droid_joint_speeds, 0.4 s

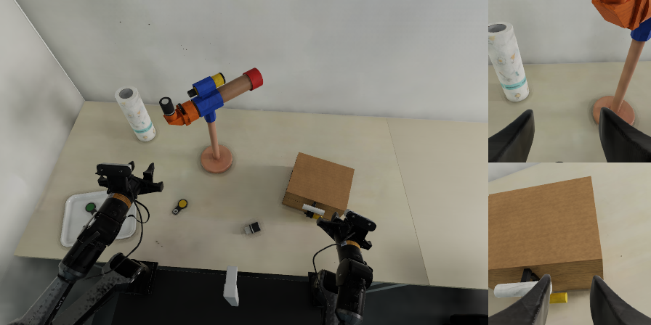R joints -14 25 -16 11 34 4, 184 -325 188, 79 -12 -60, -31 -92 -23, 31. L joints -25 39 -40 34 36 -39, 249 264 328, 91 -4 -42, -4 -100 0, 51. Camera -97 -41 1021, 48 2 -88, 6 -100 1

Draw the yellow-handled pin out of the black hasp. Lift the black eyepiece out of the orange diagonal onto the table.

[-0.57, 0.40, -0.11, 0.61, 0.29, -0.62, 0.70, -0.29, 0.47, -0.49, 0.53, 0.27, -0.55, 0.49]
